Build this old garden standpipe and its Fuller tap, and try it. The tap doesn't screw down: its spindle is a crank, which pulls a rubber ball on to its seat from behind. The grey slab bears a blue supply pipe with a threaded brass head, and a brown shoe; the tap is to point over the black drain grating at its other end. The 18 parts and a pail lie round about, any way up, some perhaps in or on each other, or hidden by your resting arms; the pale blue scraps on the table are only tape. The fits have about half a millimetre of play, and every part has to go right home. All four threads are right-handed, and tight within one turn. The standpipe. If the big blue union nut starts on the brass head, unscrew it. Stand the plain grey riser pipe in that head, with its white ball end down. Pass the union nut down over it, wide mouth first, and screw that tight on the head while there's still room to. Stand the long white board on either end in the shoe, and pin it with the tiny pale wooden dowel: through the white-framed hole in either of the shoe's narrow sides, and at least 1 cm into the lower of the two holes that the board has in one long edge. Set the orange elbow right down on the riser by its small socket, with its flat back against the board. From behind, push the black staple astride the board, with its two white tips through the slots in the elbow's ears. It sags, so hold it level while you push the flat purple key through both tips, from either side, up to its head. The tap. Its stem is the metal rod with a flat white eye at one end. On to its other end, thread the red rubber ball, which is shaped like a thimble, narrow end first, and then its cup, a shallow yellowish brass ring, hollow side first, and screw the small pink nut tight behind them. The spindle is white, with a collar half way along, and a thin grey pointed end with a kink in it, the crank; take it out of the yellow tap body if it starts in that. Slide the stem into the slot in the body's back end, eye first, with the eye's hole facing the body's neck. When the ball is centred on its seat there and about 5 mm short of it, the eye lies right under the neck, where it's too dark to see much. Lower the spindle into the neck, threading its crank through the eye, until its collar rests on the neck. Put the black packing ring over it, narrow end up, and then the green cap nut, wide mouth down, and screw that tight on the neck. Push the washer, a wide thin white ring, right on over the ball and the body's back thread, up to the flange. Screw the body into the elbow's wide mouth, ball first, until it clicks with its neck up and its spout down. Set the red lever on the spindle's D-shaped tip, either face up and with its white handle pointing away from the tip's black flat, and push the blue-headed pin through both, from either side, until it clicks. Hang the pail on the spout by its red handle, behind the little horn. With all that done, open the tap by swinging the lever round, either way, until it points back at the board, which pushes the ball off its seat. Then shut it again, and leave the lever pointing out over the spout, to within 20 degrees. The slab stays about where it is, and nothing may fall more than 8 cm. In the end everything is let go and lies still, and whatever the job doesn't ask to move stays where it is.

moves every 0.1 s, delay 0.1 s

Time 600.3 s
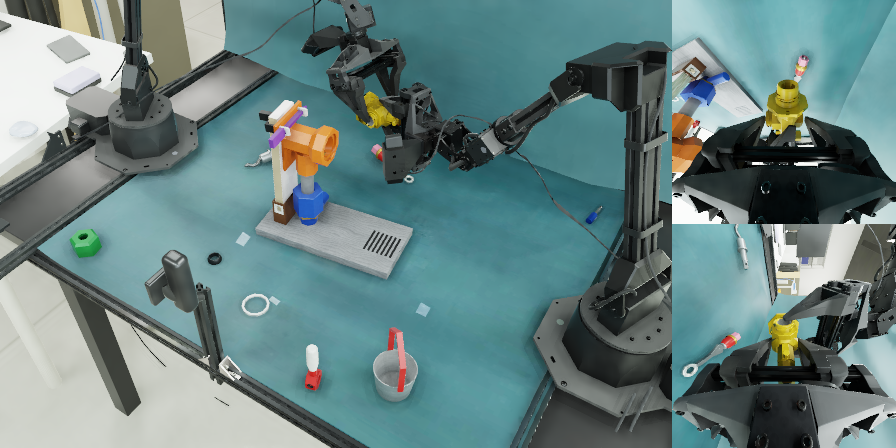C543 R523662500437514576492401512040 L524662499529592472571499571068

L499501498
L500501498
L498495500
L496490502
L496485504
L496484506
L496484508
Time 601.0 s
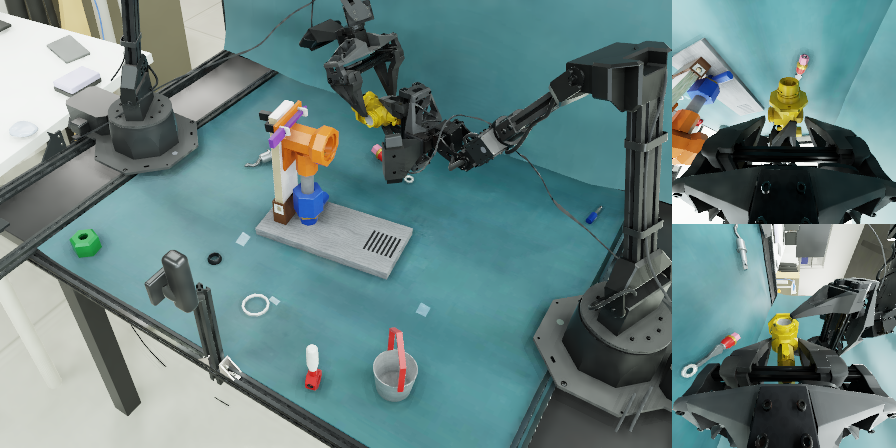C543 R523662500437514576492401511040 L522657499529592472571499570068

L496483508
L497485507
L498488506
L498493504
L499498502
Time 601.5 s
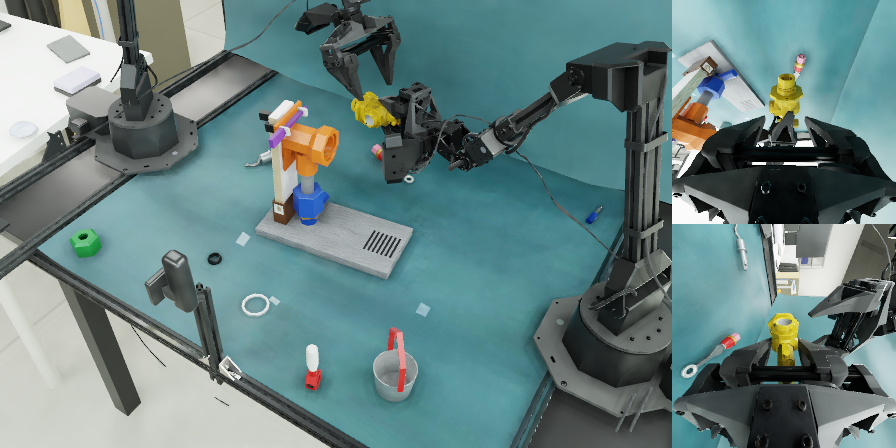C543 R523662500437514576492401511040 L521652501529591472571499570068

L500500501
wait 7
R504502496494501506490 L496499502503506498500
R509503491489501512490 L493498503506513495500
R511505488487502514490 L489496504507518494500
R513506489487502513490 L486497505508519494500
